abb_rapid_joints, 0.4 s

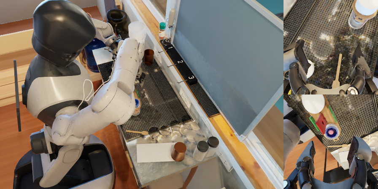R joints 63 -70 -30 -103 47 5 70, 343 -32 225, 10 13 -99, 86 -51 2, 68. L joints -40 0 44 -116 14 -41 -15, 374 216 120, 32 -79 -53, -92 -39 3, 87. Camera 106 -749 1082, 22 58 -78, 93 -36 0
T_ROB_R: MoveAbsJ [63.3,-69.8,-29.8,-103.1,47.5,5.4,70.0], vmax, fine, tool0;
T_ROB_R: g_MoveTo 67.5;
T_ROB_L: MoveAbsJ [-39.5,-0.2,44.0,-115.8,14.4,-40.6,-14.9], vmax, fine, tool0;
T_ROB_L: g_MoveTo 86.5;

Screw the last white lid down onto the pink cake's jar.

T_ROB_R: MoveAbsJ [65.2,-70.9,-31.9,-103.2,49.3,4.0,68.5], vmax, fine, tool0;
T_ROB_R: g_MoveTo 66.9;
T_ROB_L: MoveAbsJ [-43.5,-9.5,41.4,-112.3,1.8,-35.8,-37.6], vmax, fine, tool0;
T_ROB_L: g_MoveTo 87.4;
